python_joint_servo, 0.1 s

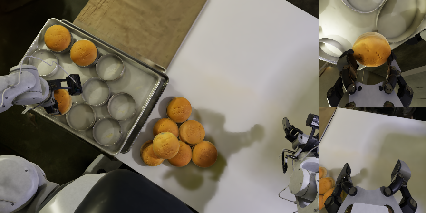R joints 23 -21 -44 -97 8 11 5, 553 -349 179, 78 21 -59, 24 -97 -2, 119. L joints 3 16 23 -127 28 -18 -59, 185 428 108, -1 0 -100, -70 -71 0, 85. Camera 227 11 1155, 13 8 -99, 52 -85 0
right.servo_j([0.403, -0.372, -0.772, -1.700, 0.143, 0.190, 0.088])
right.gripper.move(0.119)
left.servo_j([0.055, 0.280, 0.393, -2.222, 0.487, -0.318, -1.036])
left.gripper.move(0.085)

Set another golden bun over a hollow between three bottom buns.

right.gripper.move(0.120)
left.servo_j([0.038, 0.190, 0.388, -2.264, 0.443, -0.211, -1.083])
left.gripper.move(0.081)
